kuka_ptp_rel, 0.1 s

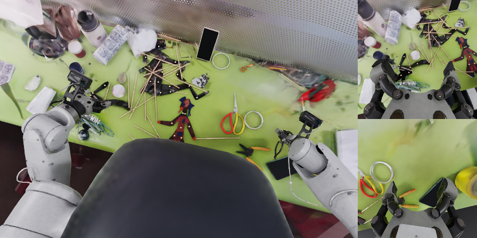R joints -16 -8 -6 -112 16 47 23, 381 -414 85, 39 -14 -91, -34 -94 0, 110. L joints 110 -80 -123 -134 52 -30 -62, 349 353 210, 77 -18 -61, -25 -97 -2, 121. Camera 178 8 960, 18 5 -98, 25 -97 0

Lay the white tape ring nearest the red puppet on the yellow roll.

R: PTP_REL {A1 1.05, A2 -3.76, A3 -1.06, A4 0.42, A5 6.02, A6 4.61, A7 -5.28}
R: GRIP(110.4)
